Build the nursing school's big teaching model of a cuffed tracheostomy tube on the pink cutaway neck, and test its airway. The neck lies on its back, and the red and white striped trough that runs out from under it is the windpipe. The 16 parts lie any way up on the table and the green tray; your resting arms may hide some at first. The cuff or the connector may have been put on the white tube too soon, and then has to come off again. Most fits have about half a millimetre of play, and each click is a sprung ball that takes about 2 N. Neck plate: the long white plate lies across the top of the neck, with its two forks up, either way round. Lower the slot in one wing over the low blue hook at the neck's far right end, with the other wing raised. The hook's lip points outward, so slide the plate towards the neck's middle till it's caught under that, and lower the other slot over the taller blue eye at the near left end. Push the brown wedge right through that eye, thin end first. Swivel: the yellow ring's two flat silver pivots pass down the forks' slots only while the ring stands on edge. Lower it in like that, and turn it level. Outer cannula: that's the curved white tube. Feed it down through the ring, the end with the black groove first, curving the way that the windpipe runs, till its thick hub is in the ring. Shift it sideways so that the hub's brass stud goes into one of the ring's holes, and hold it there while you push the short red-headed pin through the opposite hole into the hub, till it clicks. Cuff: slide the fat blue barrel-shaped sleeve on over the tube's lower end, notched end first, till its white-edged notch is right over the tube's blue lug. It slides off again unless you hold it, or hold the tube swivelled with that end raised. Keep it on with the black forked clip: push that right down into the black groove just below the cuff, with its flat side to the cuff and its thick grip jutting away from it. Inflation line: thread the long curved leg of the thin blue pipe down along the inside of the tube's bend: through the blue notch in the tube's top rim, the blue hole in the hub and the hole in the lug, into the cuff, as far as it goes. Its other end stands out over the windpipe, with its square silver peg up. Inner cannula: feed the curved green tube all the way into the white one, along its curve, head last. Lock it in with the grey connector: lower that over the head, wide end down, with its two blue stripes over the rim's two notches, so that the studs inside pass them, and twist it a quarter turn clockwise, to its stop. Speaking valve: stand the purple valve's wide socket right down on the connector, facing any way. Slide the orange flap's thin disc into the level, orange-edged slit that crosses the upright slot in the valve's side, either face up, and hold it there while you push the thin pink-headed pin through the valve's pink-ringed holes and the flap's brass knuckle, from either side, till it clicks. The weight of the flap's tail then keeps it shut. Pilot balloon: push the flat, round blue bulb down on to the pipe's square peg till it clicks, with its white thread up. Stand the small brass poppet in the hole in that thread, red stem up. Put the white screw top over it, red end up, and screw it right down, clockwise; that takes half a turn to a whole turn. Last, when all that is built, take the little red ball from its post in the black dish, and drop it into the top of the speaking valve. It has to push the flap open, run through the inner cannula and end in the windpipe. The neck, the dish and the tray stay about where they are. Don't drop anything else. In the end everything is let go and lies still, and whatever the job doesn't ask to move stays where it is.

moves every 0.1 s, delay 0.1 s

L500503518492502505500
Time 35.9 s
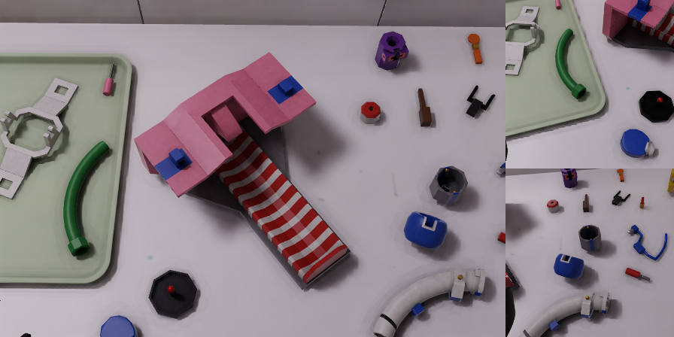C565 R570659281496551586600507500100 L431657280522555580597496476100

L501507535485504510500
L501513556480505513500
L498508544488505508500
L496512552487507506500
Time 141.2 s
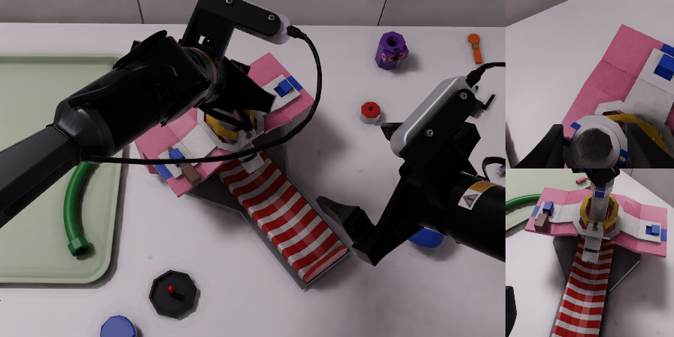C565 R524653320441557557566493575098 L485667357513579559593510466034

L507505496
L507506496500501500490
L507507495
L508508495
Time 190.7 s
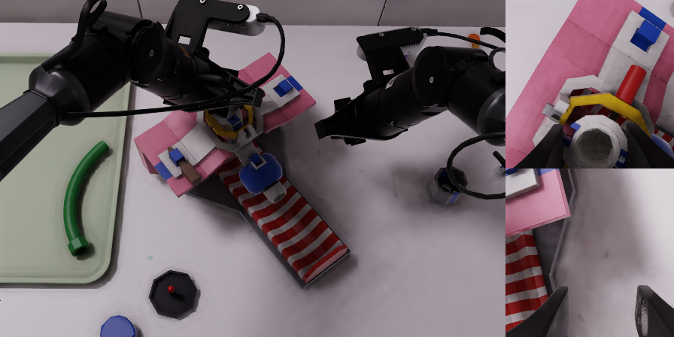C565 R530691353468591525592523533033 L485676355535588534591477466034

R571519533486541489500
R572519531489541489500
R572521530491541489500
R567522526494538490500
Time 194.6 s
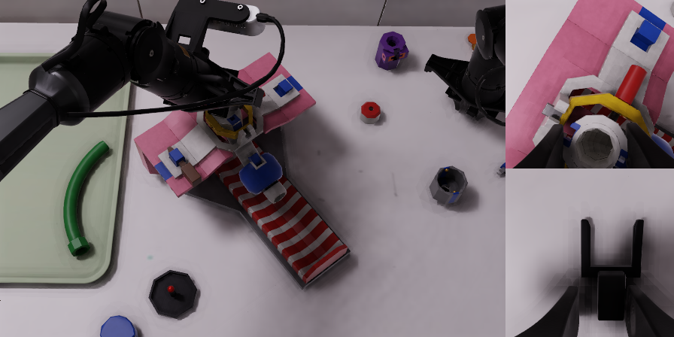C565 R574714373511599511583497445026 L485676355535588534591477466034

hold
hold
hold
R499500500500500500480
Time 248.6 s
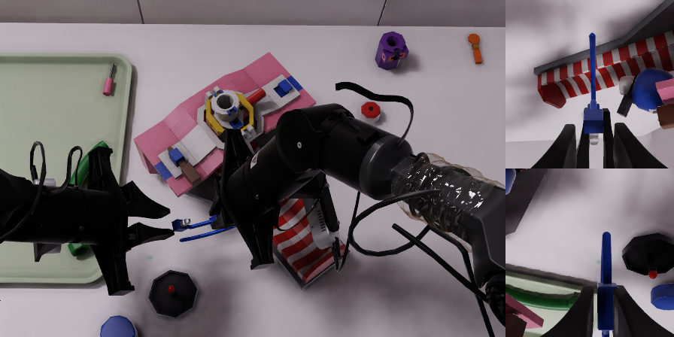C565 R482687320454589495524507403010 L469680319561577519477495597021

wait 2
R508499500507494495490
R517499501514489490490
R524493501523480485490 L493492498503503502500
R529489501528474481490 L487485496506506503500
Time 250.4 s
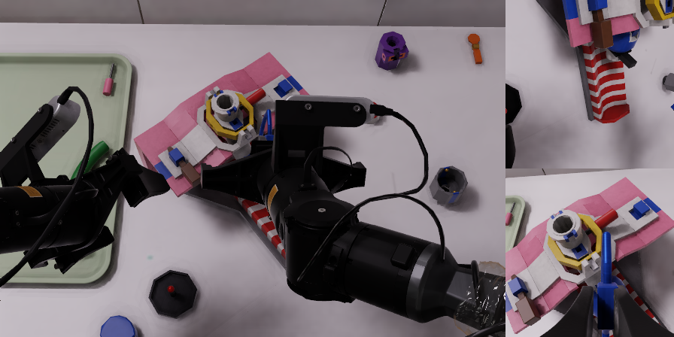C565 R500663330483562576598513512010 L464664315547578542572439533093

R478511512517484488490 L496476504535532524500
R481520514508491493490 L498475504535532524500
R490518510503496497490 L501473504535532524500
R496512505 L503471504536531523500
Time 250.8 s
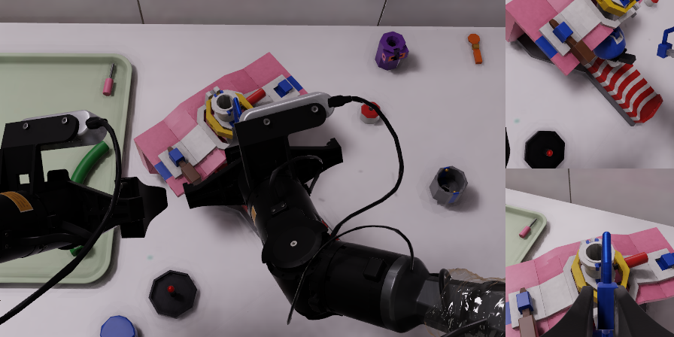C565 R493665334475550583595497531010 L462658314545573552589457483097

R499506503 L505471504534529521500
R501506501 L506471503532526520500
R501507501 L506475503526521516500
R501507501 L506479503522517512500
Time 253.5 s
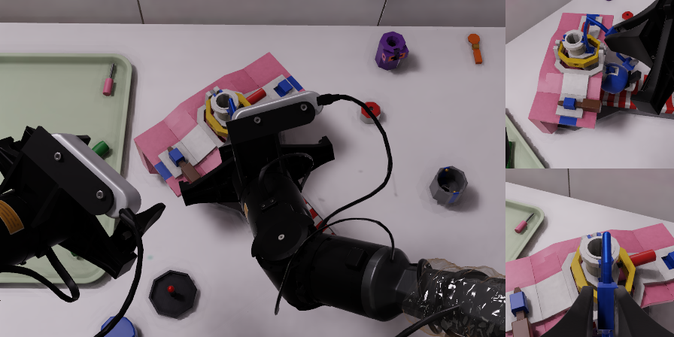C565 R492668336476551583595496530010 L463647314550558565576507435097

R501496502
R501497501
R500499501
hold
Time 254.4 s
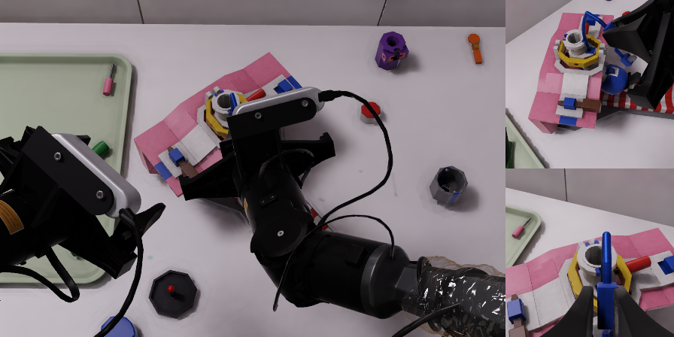C565 R493667337477550584596496529010 L463647314550558565576507435097

R500502499497499499490
R499504499496499499490
R499504499495499499490
R498505500494499499490
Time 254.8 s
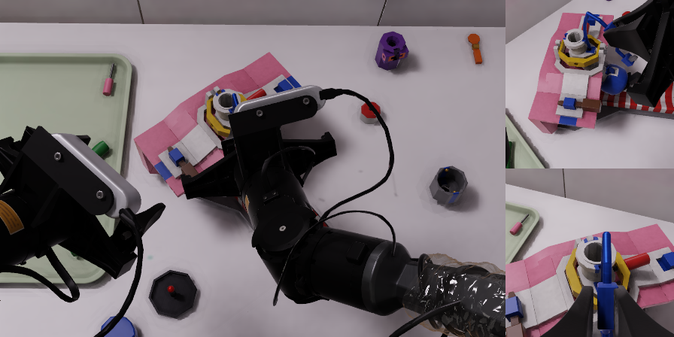C565 R493668338477552582596496529010 L463647314550558565576507435097

R498506500494499499490
R498507500494499499490
R498510499493499499490
R498512499493499498490
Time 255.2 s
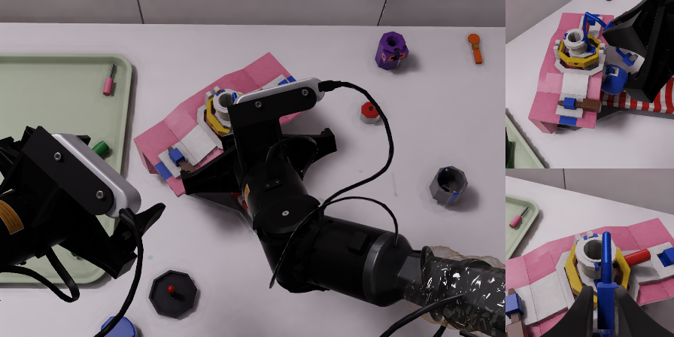C565 R493668338478556580596496529010 L463647314550558565576507435097

R498514499491499497490
R498516498490499497490
R499519498488500496490
R499521497486500496490
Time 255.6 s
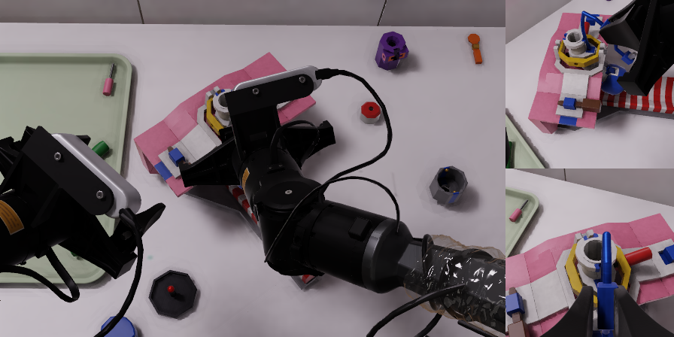C565 R493667339479561576596497529010 L463647314550558565576507435097

R500500500500500500490
R500500500500500500490
R500503500
R499503499
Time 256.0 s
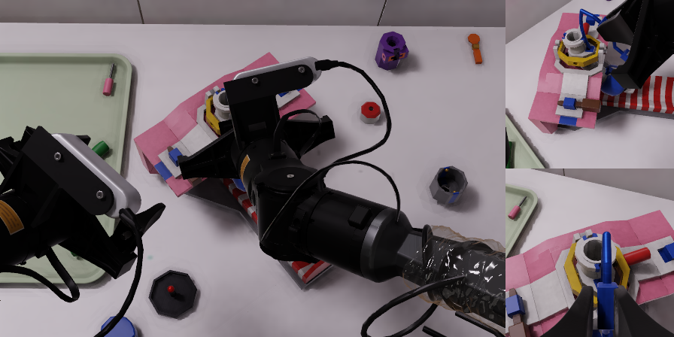C565 R493666340479563574596498528010 L463647314550558565576507435097

R499503499
R499503499
R498503496503499501490
R497503493508498502490
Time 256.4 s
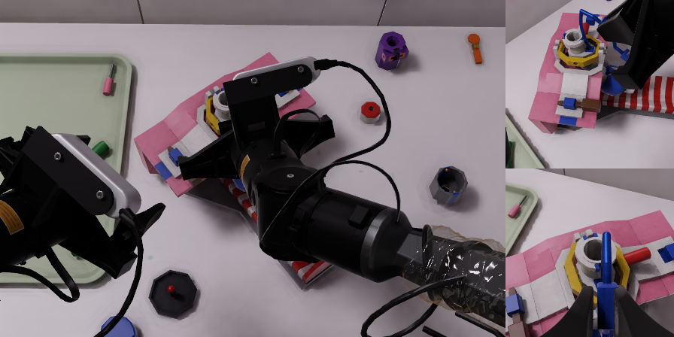C565 R493666340479563575596497529010 L463647314550558565576507435097

R497503491511498503490
R497502493508498502490
R498501494508498503490
R499501494509498503490
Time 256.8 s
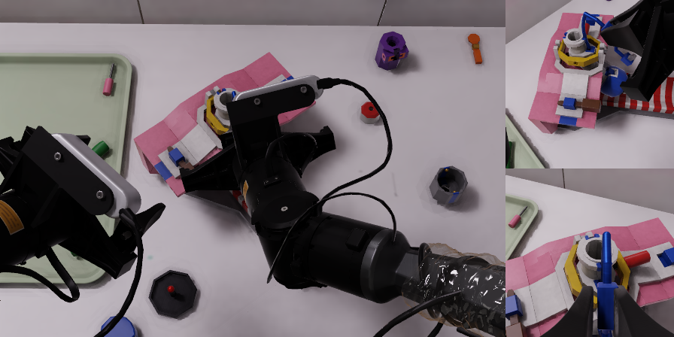C565 R493668338478556580596496529010 L463647314550558565576507435097

R499500495507499503490
R498499496504499502490
R498498497
R499498497
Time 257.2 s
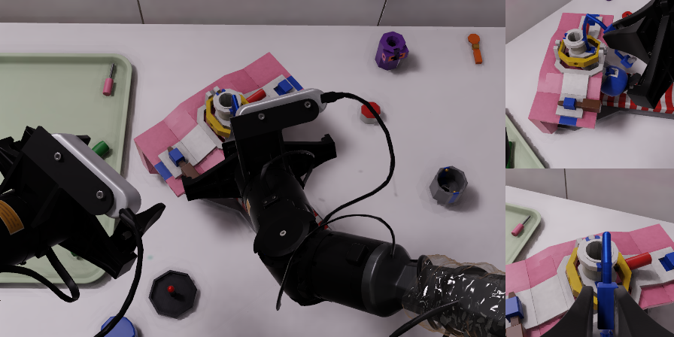C565 R493669338476550583596497529010 L463647314550558565576507435097

R499499497
R499499497
R499499497
R499498498
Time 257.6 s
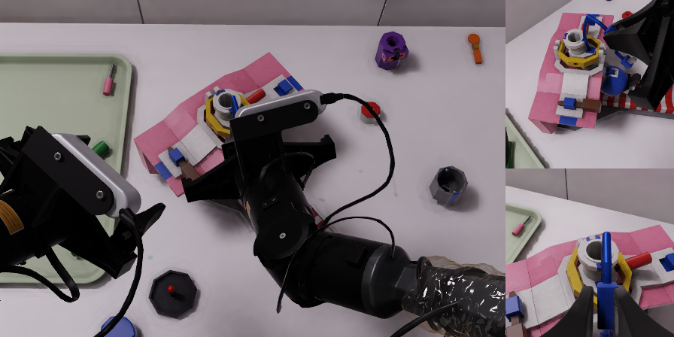C565 R493669337476550583595496530010 L463647314550558565576507435097

R499499499
hold
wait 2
R500502499
R500505499499500500490
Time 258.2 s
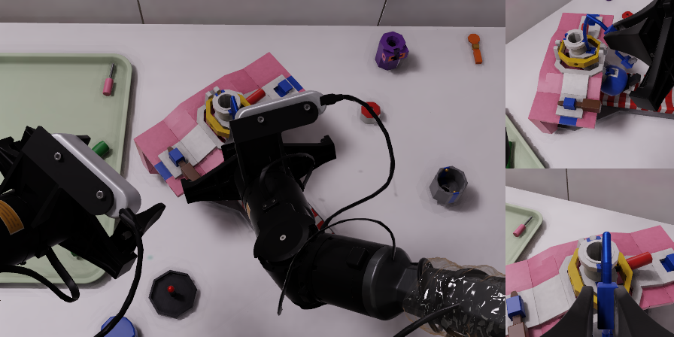C565 R493668337476550583595496530010 L463647314550558565576507435097

R500506498
R500507498
R500507500497500499490
R501507501496500498490
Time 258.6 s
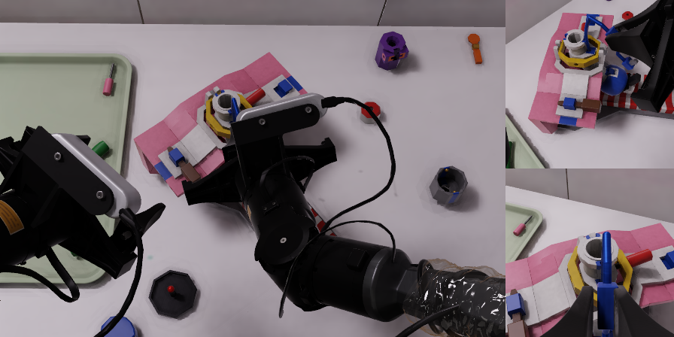C565 R493669337476550583595497530010 L463647314550558565576507435097

R500507502494500497490
R500508503491500497490
R500509502490500497490
R499510502489500497490
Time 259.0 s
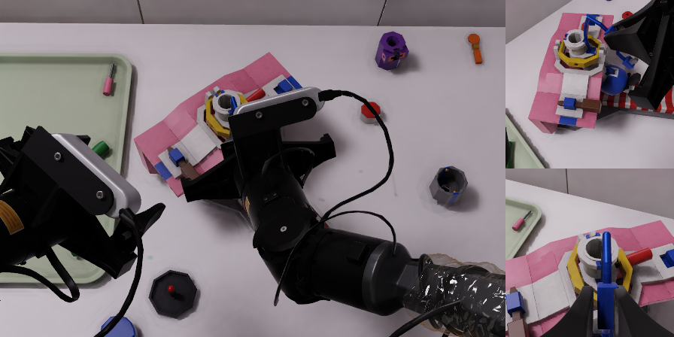C565 R493668337477553581595496530010 L463647314550558565576507435097

R500513502488500497490
R500515502487500496490
R500517501487500496490
R500520499486501495490
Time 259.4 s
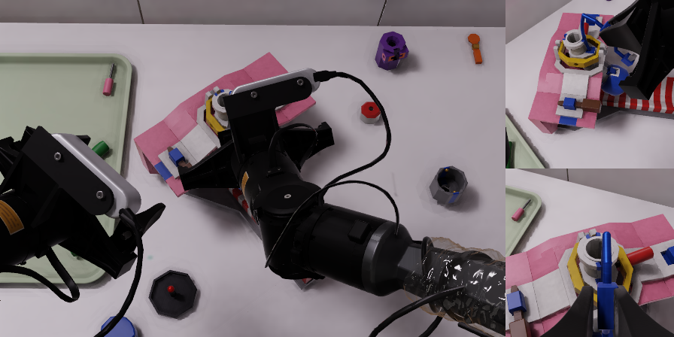C565 R493667339478561576595497531010 L463647314550558565576507435097

R502522499485496495490
R504523499485491495490
R505526498485487495490
R500500500500500500490
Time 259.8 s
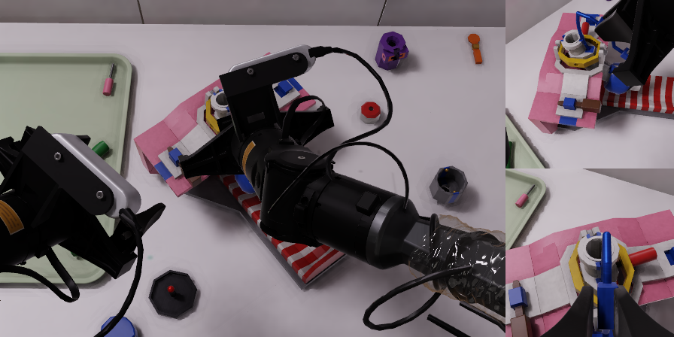C565 R493666340475568569593497537010 L463647314550558565576507435097

R500500500500500500490
R500504499
R501504500
R501504500
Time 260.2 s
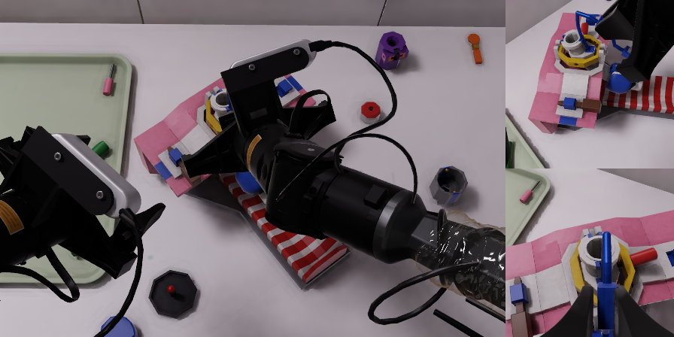C565 R493666340474568568592497539010 L463647314550558565576507435097

R502504501
R502504501
R502505500
R501506499
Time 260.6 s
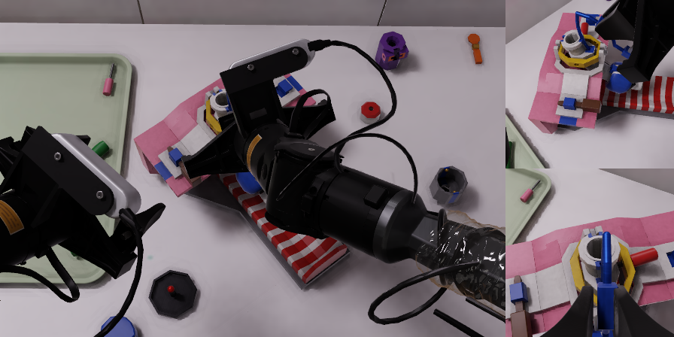C565 R493666340474568568592496539010 L463647314550558565576507435097

R501507499
R502508499
R502509499
R503510498
R503511497
R503512497
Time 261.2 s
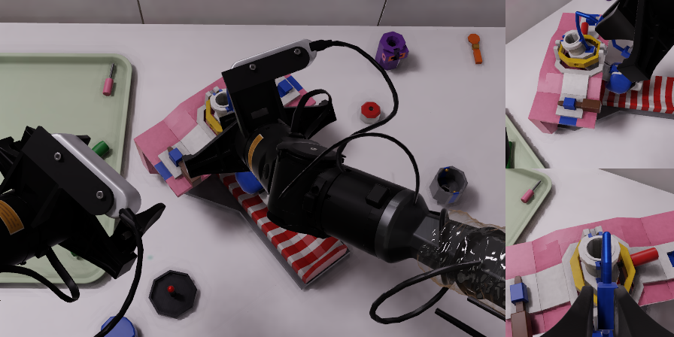C565 R493666340473568568592497539010 L463647314550558565576507435097

R503512497
R503512498
R503512498
R503512498
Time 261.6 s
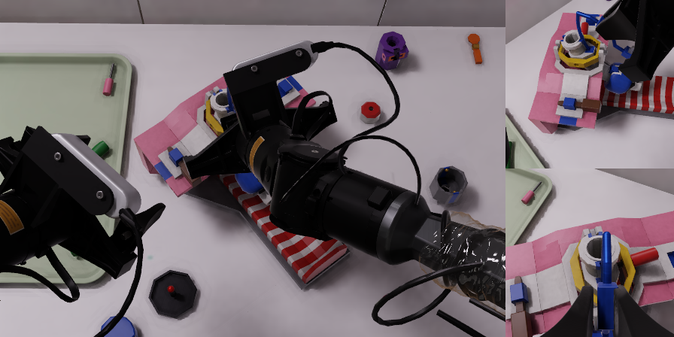C565 R493666340473568568592497539010 L463647314550558565576507435097

R502511498
R502511498
R503511498
R502510498
R500500500500500500490
R500500500
hold
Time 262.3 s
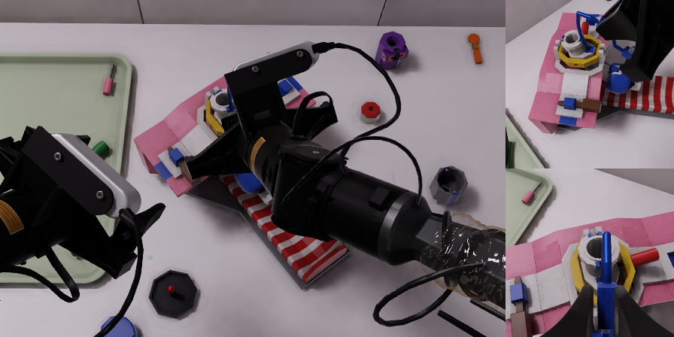C565 R493666340472567568592498539010 L463647314550558565576507435097

hold
R499500499502500501490
R498498499504500502490
R498498498505500502490
R498499498505500502490
R499499498505500502490
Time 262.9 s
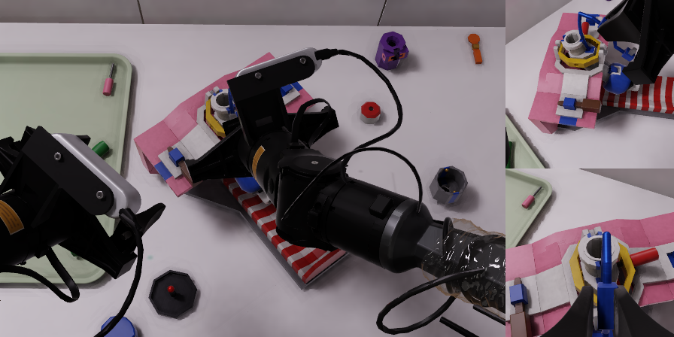C565 R493666340472565571592498538010 L463647314550558565576507435097

R499499498505499502490
R499499498506499502490
R498499498506500502490
R498499498505500502490
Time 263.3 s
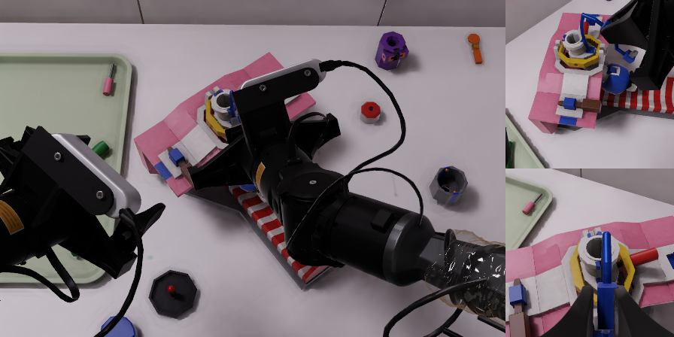C565 R494667339471561574592498538010 L463647314550558565576507435097

R499499499505500502490
R499499499505500502490
R499499499506500502490
R499499499506500502490
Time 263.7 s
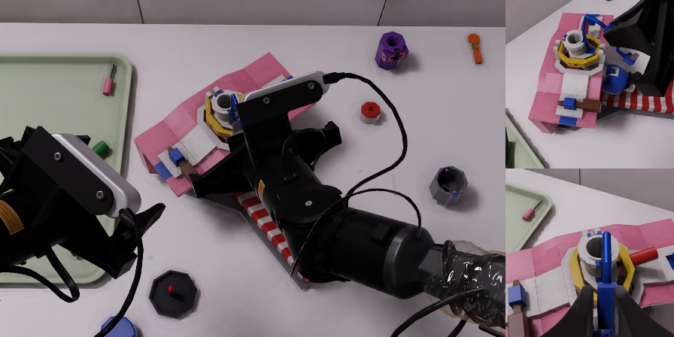C565 R494669338470557577593498537010 L463647314550558565576507435097

R498497499506500502490
R498494500507500502490
R498494500507500502490
R498494500505500502490
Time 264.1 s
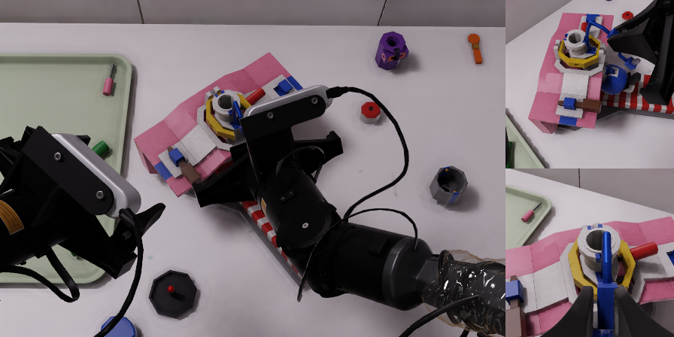C565 R494671337469553579593498537010 L463647314550558565576507435097

R497493501504500502490
R497493501
R497493501
R497492501
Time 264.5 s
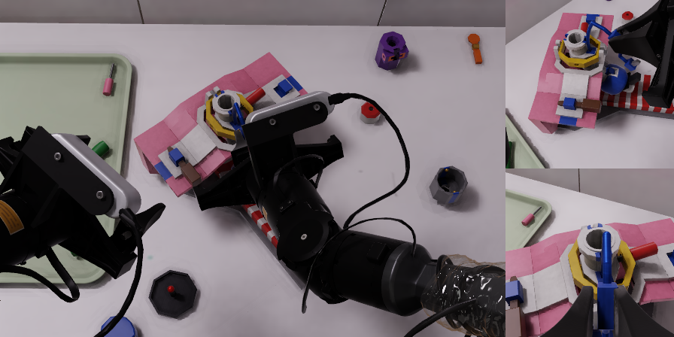C565 R494671337469551580593498537010 L463647314550558565576507435097

R497492502
R497492502
R498493502
R498493501
R498493502
